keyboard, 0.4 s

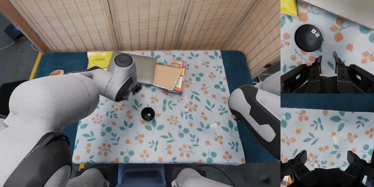R 423 694 190, -1 100 0, 5 0 -100, 85. L -68 801 314, 0 100 -1, 99 0 14, 24. Camera 896, -1 93 36, 100 2 0

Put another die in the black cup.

L> a21 f14 w22 q12
